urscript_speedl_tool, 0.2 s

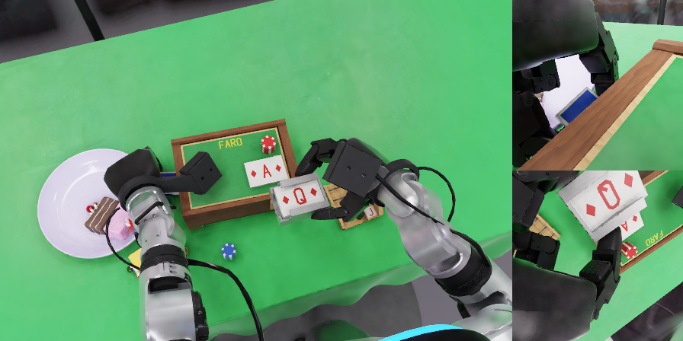R 77 604 228, -67 71 -21, -29 1 96, 53, tips 12 48 133, 11 111 128, -32 41 64. L -169 747 298, 10 99 13, 34 9 -94, 46, tips 2 -57 124, 2 -114 133, -39 -44 57. Camera 771, 0 92 40, 100 0 0

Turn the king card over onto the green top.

speedl(in_tool([0.000, 0.000, 0.000, 0.00, 0.00, 0.00]), a=5) # right
rq_move(160) # right
set_thumb([0.000, 0.000, 0.000]) # right
set_index([0.000, 0.000, 0.000]) # right
set_middle([0.000, 0.000, 0.000]) # right
speedl(in_tool([0.002, -0.001, -0.005, 0.00, 0.00, 0.00]), a=5) # left
rq_move(166) # left
set_thumb([0.002, -0.008, -0.001]) # left
set_index([0.002, 0.009, -0.001]) # left
set_middle([0.000, 0.000, 0.000]) # left
